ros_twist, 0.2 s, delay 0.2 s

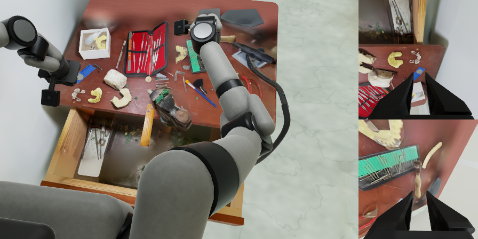R 648 -193 76, 50 -11 -86, 87 9 49, 30. L 408 237 83, 13 18 -98, -1 98 18, 26. Camera 30 -182 747, 40 8 -92, 12 -99 -4

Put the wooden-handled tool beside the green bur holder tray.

right_twist: {linear: {x: 0.005, y: 0.002, z: -0.034}, angular: {x: 0.00, y: 0.00, z: 0.00}}
right_gripper: {position: 0.030}
left_twist: {linear: {x: 0.000, y: 0.000, z: 0.000}, angular: {x: 0.00, y: 0.00, z: 0.00}}
left_gripper: {position: 0.026}
